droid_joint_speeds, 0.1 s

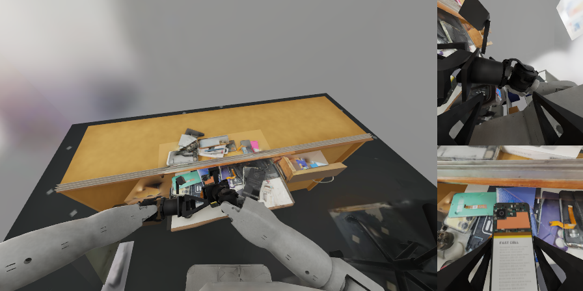R joints -10 -20 52 110 -63 -43 -53, 460 86 50, 58 30 -76, 35 -93 -10, 71. L joints 29 70 -76 -113 106 14 46, 348 105 171, 10 -99 7, -35 3 94, 89. Torso joints -343. Base. Camera 160 59 727, 63 0 -77, 0 -100 0

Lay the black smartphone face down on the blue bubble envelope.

[-0.14, 0.08, 0.01, -0.25, 0.02, 0.03, 0.24, 0.66, 0.00, 0.00, 0.00, 0.00, 0.00, 0.00, 0.00, 0.00, 0.000, 0.000, 0.000, 0.00]
